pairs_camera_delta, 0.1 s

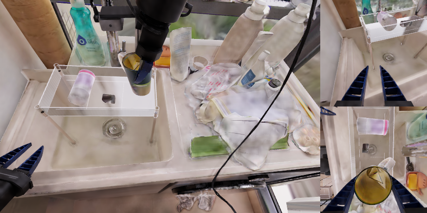R -60 -102 427, -37 51 77, -7 -85 53, 75. L -335 115 410, 12 -49 86, 97 24 1, 29. Camera 507, 12 -54 -83

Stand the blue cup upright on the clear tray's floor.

R: position x=-3 y=+7 z=+9 rotation rx=-0.1 ry=+0.0 rz=-0.1 grip=-42 | L: position x=+0 y=+0 z=+0 rotation rx=+0.0 ry=+0.1 rz=-0.1 grip=+1
